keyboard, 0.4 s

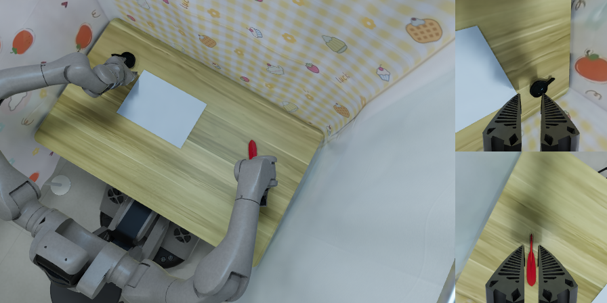R 102 1273 95, 0 100 2, -100 0 -3, 35. L -380 1265 529, 1 87 50, -62 -39 68, 55. Camera 1329, 0 99 16, 100 0 0

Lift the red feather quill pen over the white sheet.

R> f12 L> z2
